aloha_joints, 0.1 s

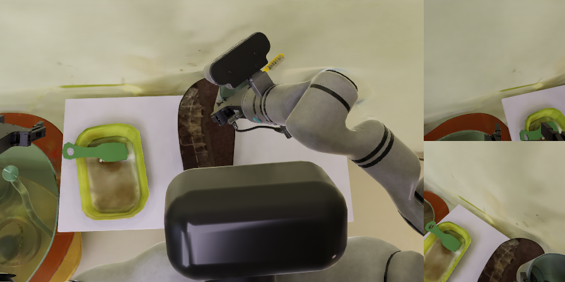R joints 30 120 -113 -107 -157 -89 196, 339 -24 217, 36 32 -88, 58 -81 -6, 5. L joints 1 -119 57 117 142 97 -149, 325 324 234, 54 -15 -83, -25 -97 1, 64. Camera 5 27 1127, 28 -2 -96, -9 -100 0
[0.018, -2.082, 0.992, 2.045, 2.476, 1.689, -2.600, 1.00, 0.526, 2.092, -1.976, -1.870, -2.737, -1.551, 3.415, 0.07]

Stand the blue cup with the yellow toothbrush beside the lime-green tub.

[0.018, -2.082, 0.992, 2.045, 2.476, 1.689, -2.600, 1.00, 0.767, 2.207, -1.996, -1.653, -2.803, -1.506, 3.543, 0.00]
